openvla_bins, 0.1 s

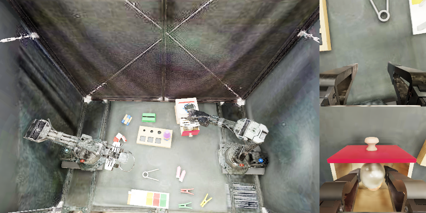R 204 143 1217, 1 45 90, -100 8 -3, 38. L -226 314 1062, 34 48 81, -24 88 -42, 53. Camera 1239, -1 -44 -90

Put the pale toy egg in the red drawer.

128 129 130 128 128 128 0 128 128 128 128 128 128 255
